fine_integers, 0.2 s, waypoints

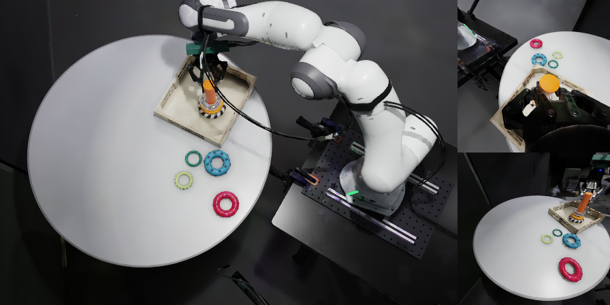R 605 20 165, -43 57 -70, 81 59 -1, 39. Camera 237 503 1419, 15 -25 -96, -86 -52 0
60530,2046,16506,-10852,-21222,-4427,3911

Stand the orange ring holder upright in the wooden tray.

61058,2173,16325,-10770,-21429,-4462,2531
